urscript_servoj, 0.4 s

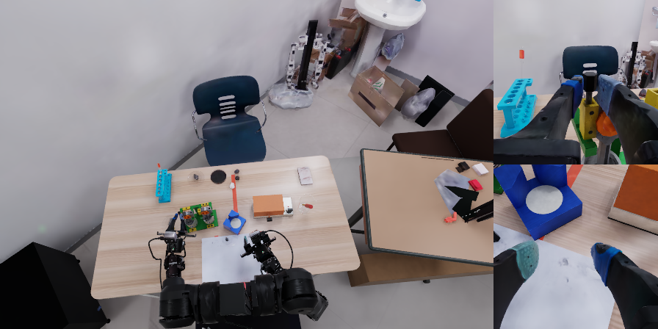R joints -9 23 -40 83 19 -14 0, 270 -62 67, 80 31 -50, 36 -93 -1, 46. L joints -5 -19 1 43 -7 -20 -58, 362 238 174, 95 -17 26, -18 -98 0, 12. Camera -42 -37 1251, 50 -3 -87, -11 -99 -2
servoj([-0.1551, 0.4056, -0.6931, 1.4418, 0.3402, -0.2477, 0.0031]) # right
rq_move(131) # right
servoj([-0.0904, -0.3338, 0.0107, 0.7485, -0.1183, -0.3477, -1.0194]) # left
rq_move(223) # left

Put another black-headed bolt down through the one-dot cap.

servoj([-0.1019, 0.3945, -0.7828, 1.4008, 0.2763, -0.1621, 0.0023]) # right
rq_move(130) # right
servoj([-0.0909, -0.3325, 0.0115, 0.7443, -0.1176, -0.3477, -1.0213]) # left
rq_move(255) # left
